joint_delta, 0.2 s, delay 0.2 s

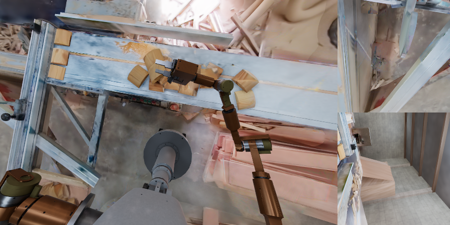R joints 152 -88 -109 -62 -62 -51 19, 651 96 272, 4 98 20, 4 -20 98, 84. L joints 90 16 -125 -48 -66 103 116, 342 1060 291, 2 6 -100, -99 -16 -3, 84. Base. Head 12 46. Camera 468 -29 762, 0 8 -100, 20 -98 -8

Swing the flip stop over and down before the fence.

R500500500500500500500499 L517507478489519501530500 B500500500 E499500
